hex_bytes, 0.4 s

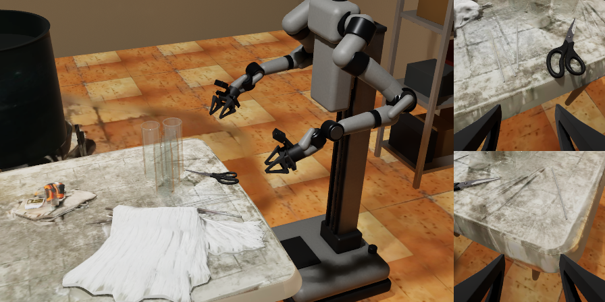R -43 1011 2064, -56 52 -65, -75 0 66, 51. L 143 1015 1663, -86 52 3, 3 0 100, 51. Base. Camera 1120, 0 50 87, 100 0 0

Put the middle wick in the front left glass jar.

8008008008008008007068008008008008008007108F3797821
